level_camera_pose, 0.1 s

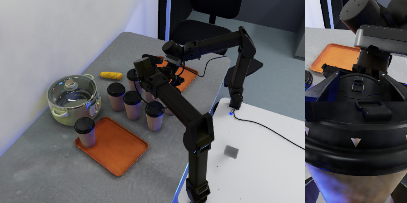R 31 871 938, -53 37 -76, -82 2 58, 71. L 38 776 953, 31 34 89, 94 -1 -33, 46. Camera 1111, 0 72 70, 100 0 0
R508718484447537424418502558071 L510694488531534589594499467046

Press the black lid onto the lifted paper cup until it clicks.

R508716484447535423418501557031 L509696488531536588595497468045
